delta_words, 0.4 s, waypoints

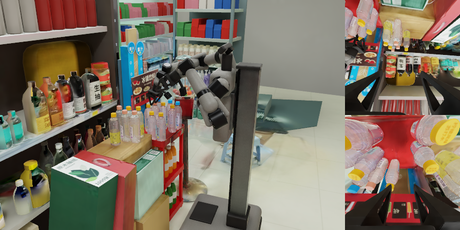R -126 610 1912, -23 96 13, -46 1 -89, 52. L -61 413 1560, -71 63 30, -37 2 -93, 89. Camera 846, 0 34 94, 100 0 0

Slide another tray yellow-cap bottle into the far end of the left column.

R left 38 down 6 away 77 tipnear 1 tipright 1 open 1 L right 0 tipaway 0
